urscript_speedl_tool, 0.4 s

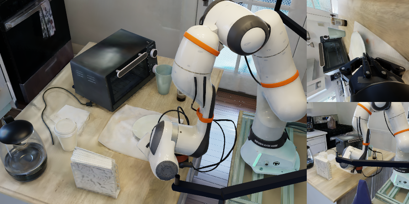R 11 1006 903, -9 53 84, 7 85 -52, 5. Camera 1038, 0 66 75, 100 -1 0

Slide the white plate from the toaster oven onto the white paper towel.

speedl(in_tool([-0.001, 0.000, 0.001, 0.00, 0.00, 0.00]), a=5)
rq_move(254)
